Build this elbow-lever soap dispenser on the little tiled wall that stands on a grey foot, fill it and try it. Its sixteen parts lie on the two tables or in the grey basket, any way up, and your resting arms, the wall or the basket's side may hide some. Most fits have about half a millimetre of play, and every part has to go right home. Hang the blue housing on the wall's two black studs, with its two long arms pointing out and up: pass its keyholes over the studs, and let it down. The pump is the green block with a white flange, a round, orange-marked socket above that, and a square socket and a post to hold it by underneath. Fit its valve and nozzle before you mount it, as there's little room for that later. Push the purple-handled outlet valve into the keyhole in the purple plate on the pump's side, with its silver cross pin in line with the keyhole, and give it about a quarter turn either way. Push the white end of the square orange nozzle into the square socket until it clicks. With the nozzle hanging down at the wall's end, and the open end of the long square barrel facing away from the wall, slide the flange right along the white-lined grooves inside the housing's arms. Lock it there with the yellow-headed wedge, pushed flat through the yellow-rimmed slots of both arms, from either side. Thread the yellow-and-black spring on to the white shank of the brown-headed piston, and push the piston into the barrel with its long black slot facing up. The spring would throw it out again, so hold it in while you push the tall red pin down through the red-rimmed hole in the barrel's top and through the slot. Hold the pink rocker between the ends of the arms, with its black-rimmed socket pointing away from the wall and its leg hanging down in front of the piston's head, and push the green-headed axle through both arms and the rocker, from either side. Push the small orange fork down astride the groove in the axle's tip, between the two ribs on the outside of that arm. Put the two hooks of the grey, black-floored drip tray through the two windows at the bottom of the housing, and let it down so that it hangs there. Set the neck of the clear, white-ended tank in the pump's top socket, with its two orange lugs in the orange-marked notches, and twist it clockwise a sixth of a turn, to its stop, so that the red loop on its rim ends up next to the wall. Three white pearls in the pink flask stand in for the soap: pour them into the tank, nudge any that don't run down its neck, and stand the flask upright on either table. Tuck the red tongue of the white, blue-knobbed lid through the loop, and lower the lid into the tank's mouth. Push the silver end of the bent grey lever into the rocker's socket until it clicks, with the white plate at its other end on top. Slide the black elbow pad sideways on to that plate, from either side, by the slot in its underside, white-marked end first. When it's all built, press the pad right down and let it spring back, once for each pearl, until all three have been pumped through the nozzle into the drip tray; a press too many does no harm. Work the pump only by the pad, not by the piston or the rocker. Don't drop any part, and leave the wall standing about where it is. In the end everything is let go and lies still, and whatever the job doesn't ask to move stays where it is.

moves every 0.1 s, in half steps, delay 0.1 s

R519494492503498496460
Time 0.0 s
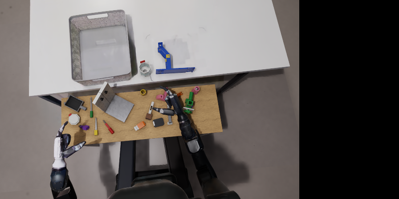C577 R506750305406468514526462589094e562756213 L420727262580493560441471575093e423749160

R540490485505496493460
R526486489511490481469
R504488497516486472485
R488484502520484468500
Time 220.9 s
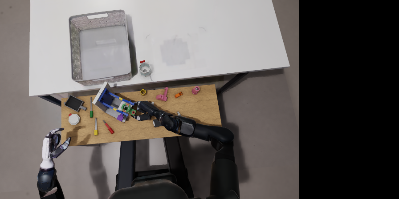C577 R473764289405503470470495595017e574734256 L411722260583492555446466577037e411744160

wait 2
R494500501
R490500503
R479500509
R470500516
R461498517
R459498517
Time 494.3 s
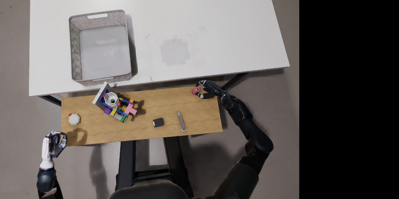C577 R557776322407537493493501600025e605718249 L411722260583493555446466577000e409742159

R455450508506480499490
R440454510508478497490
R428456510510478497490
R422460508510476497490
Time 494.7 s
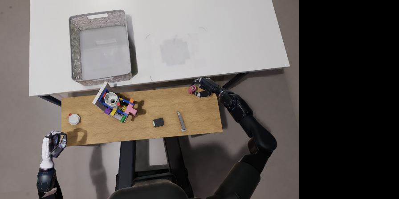C577 R548769322410540483480498598025e605715251 L411722260583493555446466577000e409742159

R418462507510476499490
R442472508506484501490e475506519
R441472506508484499490e475504521
R432478497509478495490
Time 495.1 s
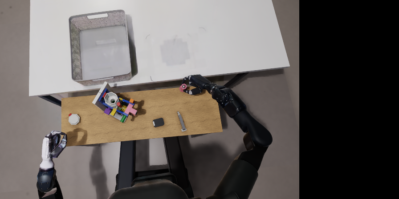C577 R538765322414543474468493595025e601714256 L411722260583493555446466577000e409742159

R422470497511476495490
R417456505514476498490
R417456503515474496490
R423460502513476496490
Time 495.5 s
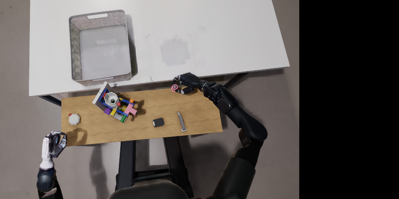C577 R526761321420549464454490588025e596713261 L411722260583493555446466577000e409742159

R423458502515476494490
R419456501517476492490
R425456500515478496490
R424454498515478496490
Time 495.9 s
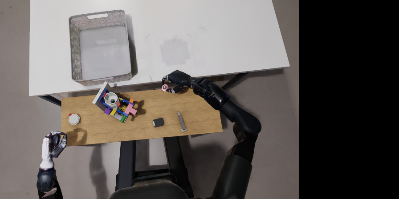C577 R512756320431557456439486578025e589710267 L411722260583493555446466577000e409742159

R422458497517478492490
R426458496517478492490
R424454496519478492490
R422452496519480492490e448482527
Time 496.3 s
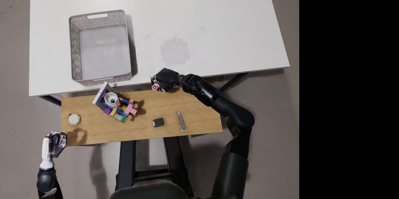C577 R501751319442567454428484567025e582706273 L411722260583493555446466577000e409742159

R426454494517482494490e450484526
R423456490517482492490
R423456490521480491490
R424452492521482493490
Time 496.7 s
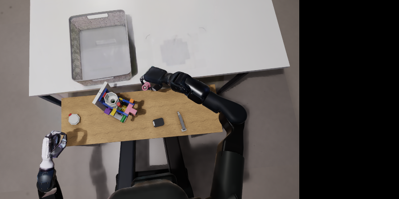C577 R489745318452576456420482557025e573702277 L411722260583493555446466577000e409742159

R415442488523480491490
R405436485528478488490
R392422477534478488490
R386414475536478491490
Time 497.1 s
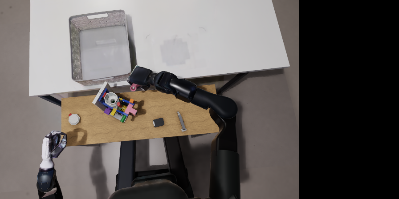C577 R475736316465587466412482544025e561695281 L411722260583493555446466577000e409742159

R387410467536480491490
R392410465538482489490
R425436472523486495490e437468504
R458462482510492501490e468492500
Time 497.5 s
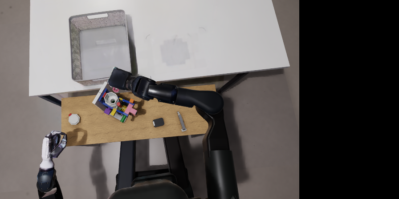C577 R457722311474595482407480531025e549686284 L411722260583493555446466577000e409742159

R487496492
R498506498
hold
hold
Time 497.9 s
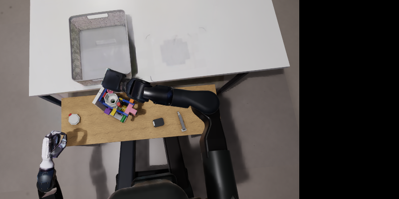C577 R456721311474595483407480530025e546686284 L411722260583493555446466577000e409742159

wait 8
R500506498508500499490
R500512498516500498490
R499516494517498496490
R499516494517498496490
R497508494527498496490e497532494
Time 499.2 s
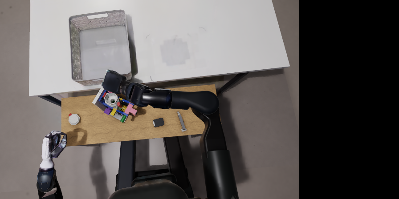C577 R457724312477597496406479528025e545688283 L411722260583493555446466577000e409742159

R497502492535498495490e495540491
R496514481531496494490
R496518481529496492490
R497504490531498494490
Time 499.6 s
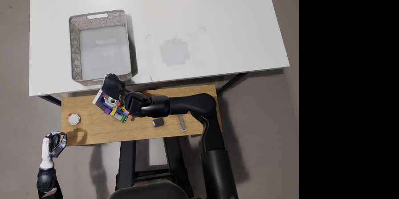C577 R457725312482596522405477521025e544692282 L411722260583493555446466577000e409742159

R495496489531498496490e491540489
R495496489525498497490e492548487
R496518483515498494490
R500524484511498493490
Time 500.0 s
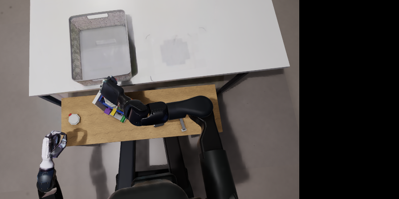C577 R457723312485590541404476517025e543697281 L411722260583493555446466577000e409742159

R497504490512498498490e496538487
R499498494512500498490e496544485
R500518488509500495490
R498520486509498495490
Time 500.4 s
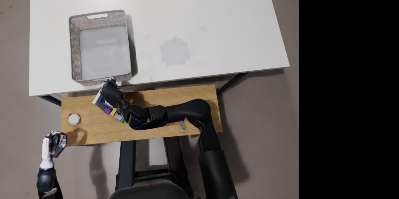C577 R457722312486585550404475514025e542702279 L411722260583493555446466577000e409742159

R497508490511498495490
R499500494512500498490e496542481
R499498494514500498490e497552477
R500520486511498495490
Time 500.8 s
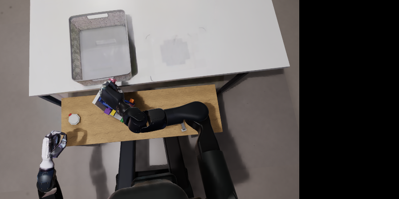C577 R457719312486579560404474512025e542707277 L411722260583493555446466577000e409742159

R498524484511498493490
R499504490519498494490e496536481
R497498490525498493490e497540477
R498516486511498495490
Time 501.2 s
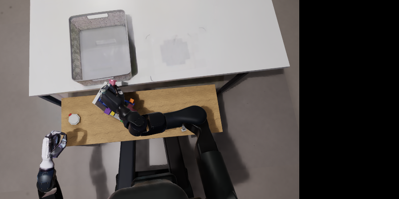C577 R457719311489569572403477508025e541712275 L411722260583493555446466577000e409742159

R496520487
R499508496
R498502498
hold
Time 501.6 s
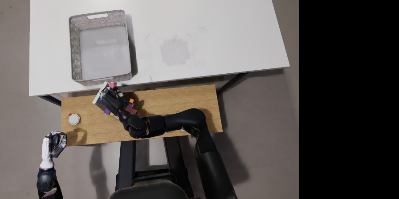C577 R456721310489569571403478507025e541715273 L411722260583493555446466577000e409742159

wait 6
R500502502486500502490
R499502504469500506490
R501498506465500507490
R501494506467500506490
R503494506465500505490e499492504
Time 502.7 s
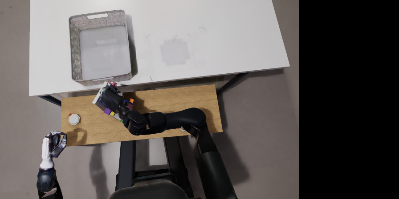C577 R456723309485585551404476513025e541714274 L411722260583493555446466577000e409742159

R503494508465500505490e497490504
R501500506465500505490
R501498504465500503490
R501490506465500505490
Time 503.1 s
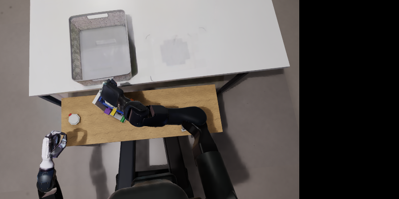C577 R456722310481594527405475519025e540712275 L411722260583493555446466577000e409742159

R503490506465500505490
R505492509465502503490
R505494509465502503490
R503492506465502503490
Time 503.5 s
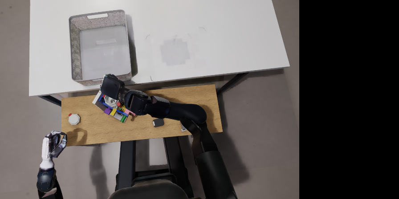C577 R456721310476597500406477525025e539708276 L411722260583493555446466577000e409742159

R501490504465502503490
R515482510475504503490
R526476518484508502490
R544500518483512508490
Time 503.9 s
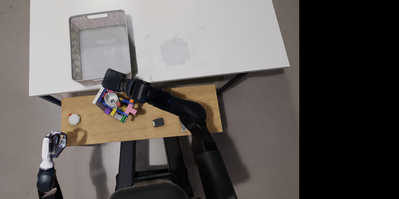C577 R457719311473595483407479531025e540706277 L411722260583493555446466577000e409742159

R562526522478516513490e561522498
R554538517481514509490e557522498
R562544520481516508490
R565542515478518511490
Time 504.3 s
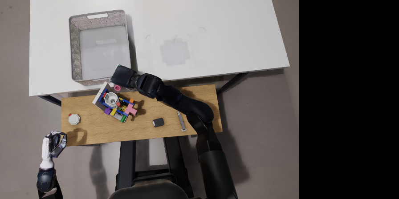C577 R466722314464589473412477541025e548709277 L411722260583493555446466577000e409742159

R559542512481516509490
R563550509481516509490
R566548507480516511490
R568550507481518509490
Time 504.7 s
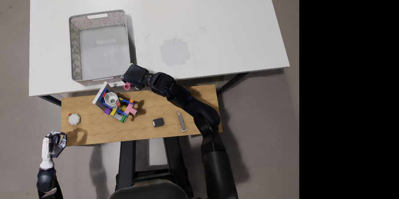C577 R476729315453582467419475552025e556716273 L411722260583493555446466577000e409742159

R572554508479518509490
R572552506480518511490
R574554508481520509490
R576554504481520508490
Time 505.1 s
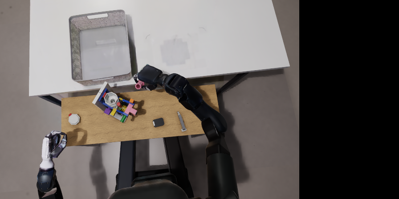C577 R488737317443573463427476564025e565723268 L411722260583493555446466577000e409742159

R576552504481520508490
R576552504481520508490
R552538501487514504490
R552536501487514504490
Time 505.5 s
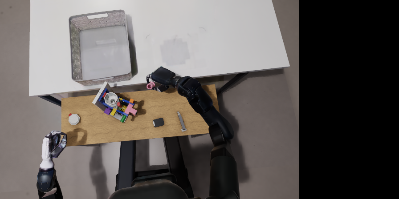C577 R500744318435566463437479574025e573728262 L411722260583493555446466577000e409742159

R560538502485518508490
R572542504485520508490
R555538499488514502490
R555538499488514502490
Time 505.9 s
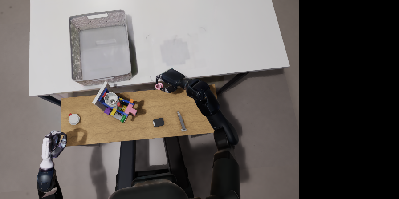C577 R510750319428560465446482582025e578731257 L411722260583493555446466577000e409742159

R562536502487518508490
R574538504487522508490
R555538497488514502490
R553534495489514505490
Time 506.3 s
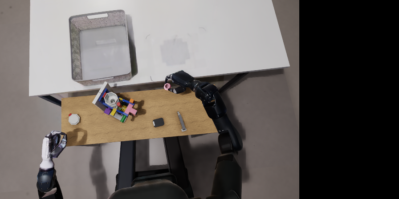C577 R521756320422554470456486589025e583733251 L411722260583493555446466577000e409742159

R561530500489518509490
R575538500487522508490
R555534495490514503490
R553532493492514503490
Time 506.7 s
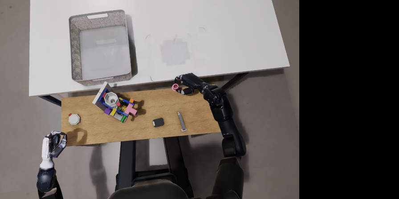C577 R532761321416548476468490594025e587735247 L411722260583493555446466577000e409742159

R561530496491518507490
R573534496489522507490
R553530493490514503490
R552528491491514505490
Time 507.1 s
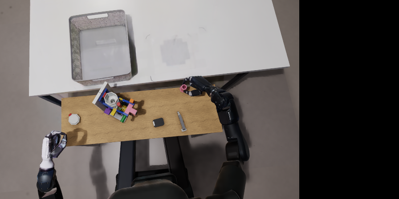C577 R542765320412544484479494598025e590736242 L411722260583493555446466577000e409742159

R559526494493516507490
R564530492491518505490
R544526490492512501490
R531524492496508501490
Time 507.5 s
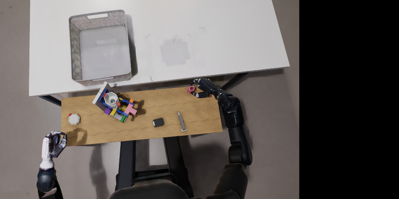C577 R551770320409540491489497599025e593737238 L411722260583493555446466577000e409742159

R527526494496508503490
R525524495496508503490
R521524495496506501490
R510512497
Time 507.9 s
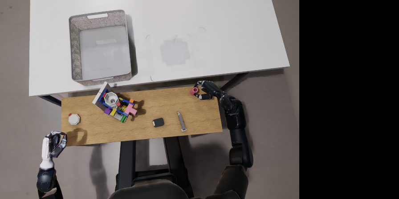C577 R555773319408539494493498600025e593737237 L411722260583493555446466577000e409742159

R504510499
R502512498
R502516500
R500516500
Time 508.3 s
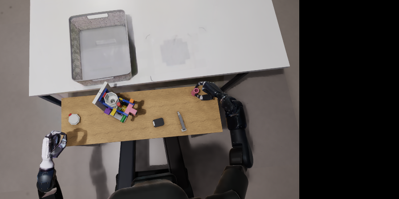C577 R556776319408539495494499600025e593738236 L411722260583493555446466577000e409742159

R498516500
R498512500
R498504502
hold
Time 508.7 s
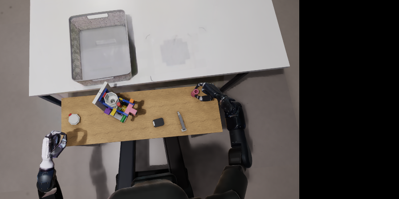C577 R557779319408538495494499600025e593738236 L411722260583493555446466577000e409742159

hold
hold
R498498502502500500522
R500498502502500500522
R498500500500500500516
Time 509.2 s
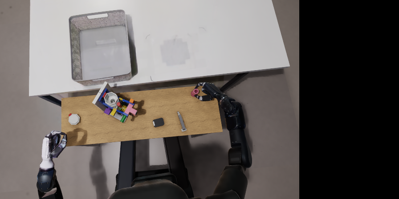C577 R556779319408538495494498600033e592738236 L411722260583493555446466577000e409742159

hold
hold
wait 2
R514500500
R526498500
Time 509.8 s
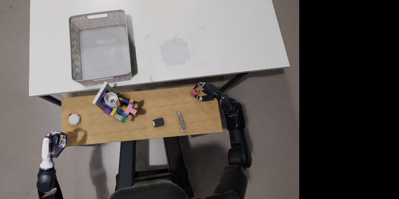C577 R556779319408538495494499600034e593738236 L411722260583493555446466577000e409742159

R522498499
R524496501
R522496501
R524494501
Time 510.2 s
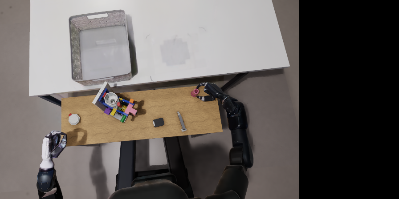C577 R560779319408539495494499600034e594737237 L411722260583493555446466577000e409742159

R522494503
R520494503
R518494502
R518494502
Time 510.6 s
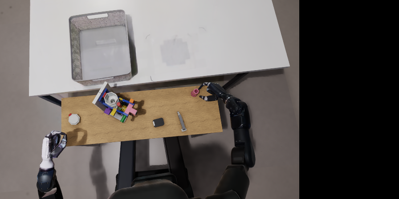C577 R563779319408539495494499600034e595736237 L411722260583493555446466577000e409742159

R514494502e516486504
R508496501e514488504
R512494504
R510494503
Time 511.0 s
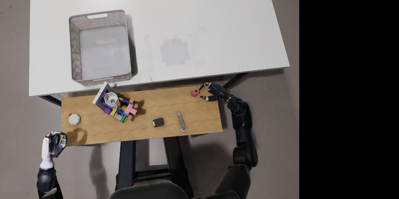C577 R565779319408539494493499600034e597734238 L411722260583493555446466577000e409742159

R504496503
R504496503
hold
hold
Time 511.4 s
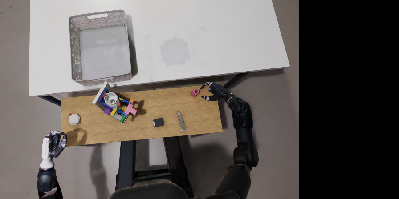C577 R565778319408539495494499600034e597734238 L411722260583493555446466577000e409742159

hold
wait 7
L485504488499502504540
L471508476499504506540
L493526489493508519540
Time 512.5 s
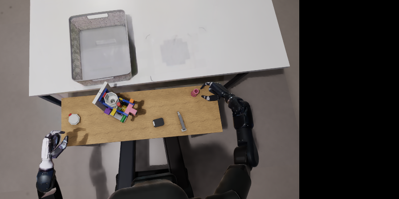C577 R566778319408539495494499600034e597734238 L409722259584494554448465578031e408742159

L525544507488510531539e496502512
L544548516488514533527e501510522
L546544520490514531511
L542548520490516531500
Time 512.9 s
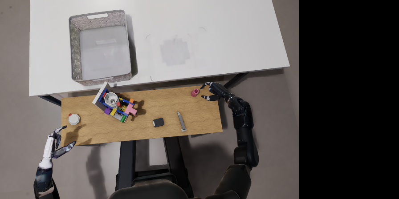C577 R566778319408539495494499600034e597734238 L414731261586518547462461584066e406741161

L540550519488516531500
L534550519488514533500
L532550516487512535500
L526550516487512535500e492502527
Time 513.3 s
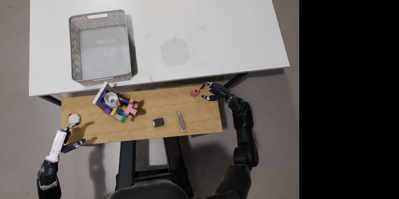C577 R566778319408539495494499600035e597734238 L421741264584539538477462589067e404741165

L524548515490512533500e490502529
L518548519490510533500
L514550516487510535500
L506546515487508535500
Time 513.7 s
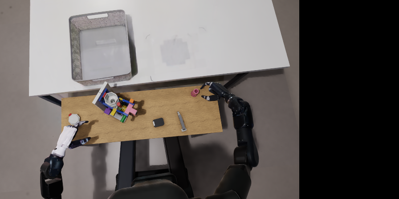C577 R566778319408539495494499600035e597734238 L425753267571565527494467594067e402741170

L504544517489508535500
L498542516489508535500
L496540516489506535500
L488536516489504535500
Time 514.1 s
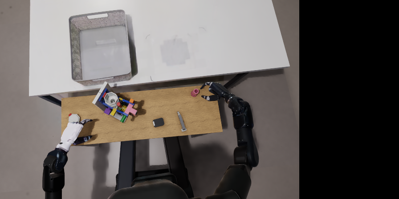C577 R566778319408539495494499600035e597734238 L424762270553583519505475597067e399740176

L485532518489504535500
L479528519491502537500
L477524521493502537500
L475518519493500535500
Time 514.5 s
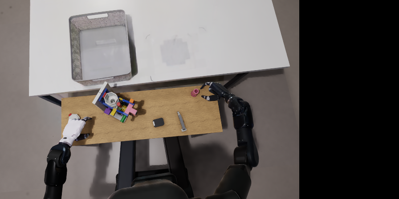C577 R566778319408539495494499600035e597734238 L420768273533594513511483598067e398739181

L471516520491498535500
L467510522493498535500
L465504523495498536500
L461498523495496536500
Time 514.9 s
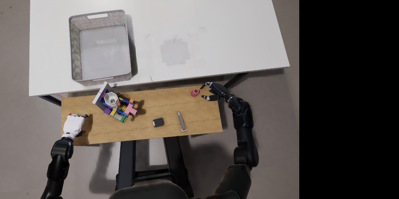C577 R566778319408539495494499600035e597734238 L413772277504600508513492599067e396738188

L461496523495494538500
L459488523497492538500
L463484523497492534500e514506534
L480488515499496520500e517512521
